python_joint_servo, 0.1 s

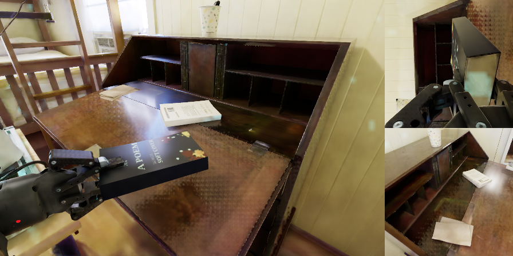R joints -63 40 -37 -149 102 68 93, 174 -374 58, 96 -26 -3, -3 1 -100, 30. Camera 71 -657 292, 65 59 -48, 67 -74 -1
arm.servo_j([-1.097, 0.696, -0.638, -2.606, 1.783, 1.191, 1.623])
arm.gripper.move(0.030)

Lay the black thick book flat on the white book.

arm.servo_j([-1.087, 0.681, -0.641, -2.618, 1.791, 1.210, 1.616])
arm.gripper.move(0.000)
